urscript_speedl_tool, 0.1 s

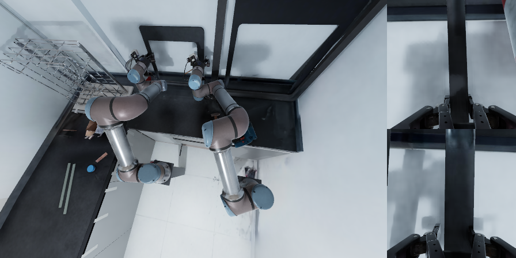R 0 695 795, 17 25 95, -99 1 17, 52. L -406 690 867, 16 25 95, -99 0 16, 33. Camera 954, -9 94 32, 100 9 0

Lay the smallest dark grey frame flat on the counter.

speedl(in_tool([0.021, -0.003, -0.054, 0.00, 0.18, 0.00]), a=5) # right
rq_move(221) # right
speedl(in_tool([0.018, 0.002, -0.055, -0.04, 0.22, -0.03]), a=5) # left
rq_move(255) # left
